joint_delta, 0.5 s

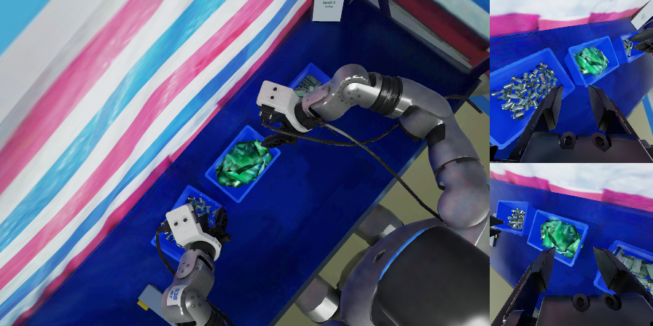R joints -59 -44 30 10 100 66 -21, 325 -67 104, 32 50 -80, 41 -84 -36, 57. L joints -39 52 0 -2 -91 85 15, 289 130 101, 35 -55 -75, -37 -82 43, 37. Camera 236 95 890, 10 -10 -99, -72 -70 0

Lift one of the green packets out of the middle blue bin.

R313750578795410545442521 L496503506500499498498499
